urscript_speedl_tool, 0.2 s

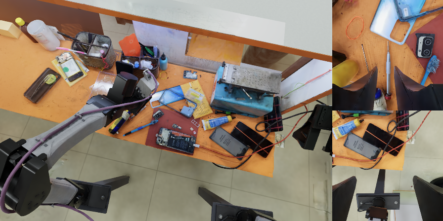R 370 447 68, 8 86 51, 99 0 -16, 87. L -105 709 244, 41 81 42, 67 4 -74, 24. Camera 774, 0 96 29, 100 0 0

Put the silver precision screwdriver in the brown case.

speedl(in_tool([0.000, 0.000, 0.000, 0.00, 0.00, 0.00]), a=5) # right
rq_move(0) # right
speedl(in_tool([0.007, 0.001, -0.001, 0.01, 0.01, 0.00]), a=5) # left
rq_move(182) # left
